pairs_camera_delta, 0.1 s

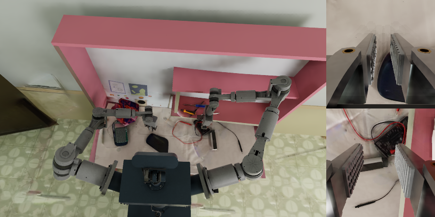R 261 95 1305, 2 36 93, 13 -93 35, 34. L -88 151 1495, 0 47 89, 93 32 -17, 15. Camera 1438, 0 -47 -89

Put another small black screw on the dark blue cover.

R: position x=+0 y=+0 z=+0 rotation rx=-0.1 ry=+0.0 rz=+0.0 grip=+2 | L: position x=-18 y=-47 z=+25 rotation rx=+0.5 ry=+2.0 rz=+3.8 grip=+1
